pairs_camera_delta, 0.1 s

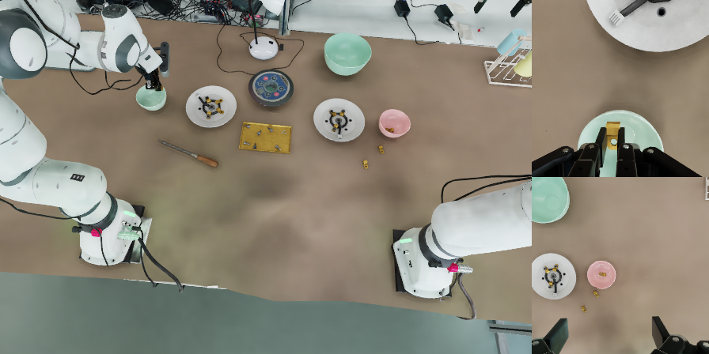R 589 -424 776, -2 42 91, 99 12 -3, 88. L -421 -354 1171, 0 33 95, 6 94 -33, 15. Camera 1044, 1 -40 -92

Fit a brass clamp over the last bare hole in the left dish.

R: position x=+0 y=+0 z=+0 | L: position x=+42 y=+15 z=-21 rotation rx=-1.5 ry=-0.2 rz=-1.0 grip=-15
